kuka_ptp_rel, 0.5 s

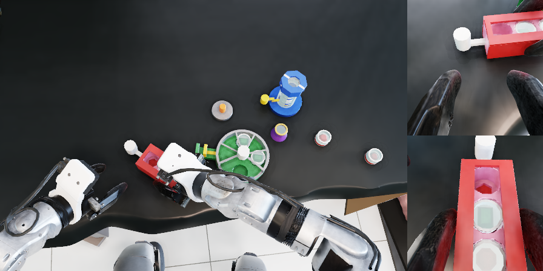R joints -44 -25 66 3 47 34 -4, 267 77 33, 35 68 -65, 88 -47 -1, 49. L joints 15 60 -18 -16 -41 10 -13, 236 177 59, 66 -46 -60, -57 -82 1, 40. Camera 91 -8 723, 35 3 -94, 9 -100 0

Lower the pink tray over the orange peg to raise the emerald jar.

R: PTP_REL {A1 -10.63, A2 3.98, A3 7.78, A4 28.24, A5 -11.60, A6 -27.02, A7 41.11}
R: GRIP(6.3)
L: PTP_REL {A1 -0.24, A2 -0.12, A3 0.32, A4 0.00, A5 -0.56, A6 0.24, A7 0.14}
L: GRIP(39.9)
